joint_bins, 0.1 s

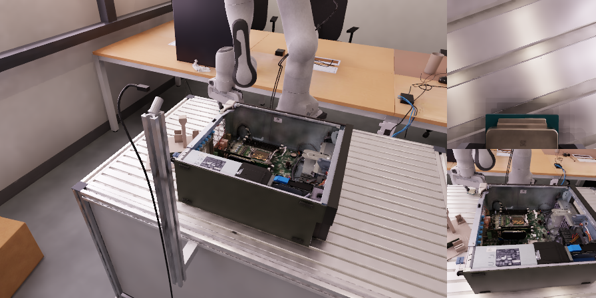R joints -53 22 -4 -166 -12 188 -7, 183 -249 26, 0 1 -100, 13 -99 -1, 45. Camera 958 737 702, -49 -64 -59, -79 61 0

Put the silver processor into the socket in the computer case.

128 128 129 128 130 128 127 134
